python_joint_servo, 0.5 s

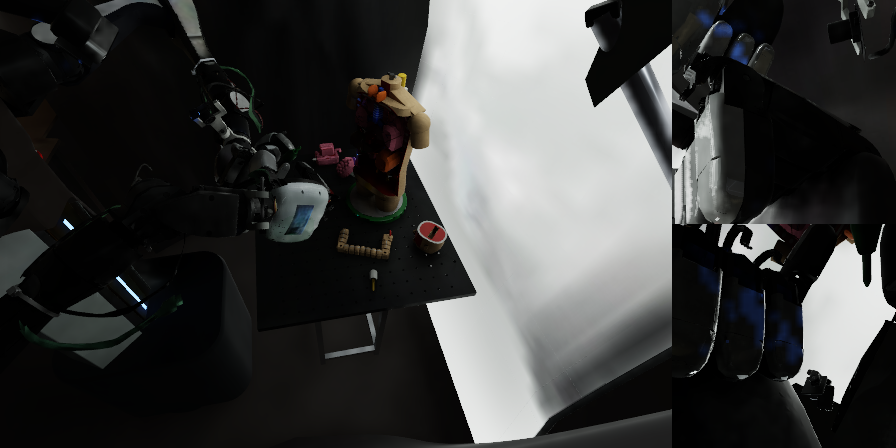R joints 11 -21 29 148 43 -124, 370 -124 281, 42 83 35, -81 17 56, 28, tips 51 106 74, 54 53 78, 28 80 14, 41 79 -2, 54 79 -14. L joints 25 -67 46 64 -23 153, 370 -96 266, 90 -43 5, -39 -86 -32, 13, tips 39 -93 72, 38 -53 73, 23 -73 15, 37 -72 0, 52 -72 -12. Camera 352 -564 630, 14 64 -76, 97 -23 -2
right.servo_j([0.191, -0.367, 0.506, 2.579, 0.751, -2.171])
right.gripper.move(0.028)
right.move_thumb(0.051, 0.106, 0.074)
right.move_index(0.054, 0.053, 0.078)
right.move_middle(0.028, 0.080, 0.014)
right.move_ring(0.041, 0.079, -0.002)
right.move_little(0.054, 0.079, -0.014)
left.servo_j([0.439, -1.167, 0.797, 1.122, -0.410, 2.677])
left.gripper.move(0.013)
left.move_thumb(0.039, -0.093, 0.072)
left.move_index(0.038, -0.053, 0.073)
left.move_middle(0.023, -0.073, 0.015)
left.move_ring(0.037, -0.072, 0.000)
left.move_little(0.052, -0.072, -0.012)

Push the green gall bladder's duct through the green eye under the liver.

right.servo_j([0.209, -0.303, 0.517, 2.638, 0.732, -2.253])
right.gripper.move(0.035)
right.move_thumb(0.051, 0.105, 0.074)
right.move_index(0.054, 0.054, 0.078)
left.gripper.move(0.000)
left.move_little(0.053, -0.072, -0.012)
